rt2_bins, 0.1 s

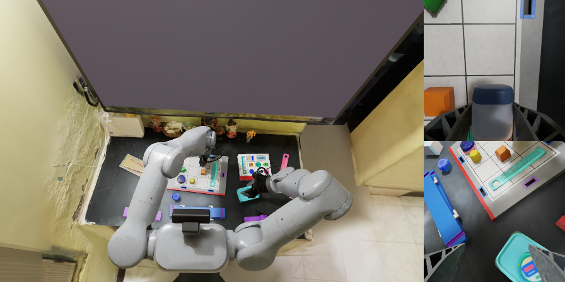R 278 -225 140, 13 60 -79, 74 -58 -32, 60. L 460 -31 51, 0 0 -100, 99 -11 0, 35. Camera -88 -43 1285, 48 -2 -88, 1 -100 2

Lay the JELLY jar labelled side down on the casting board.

0 130 119 120 104 119 138 67 129 129 126 130 127 127 178
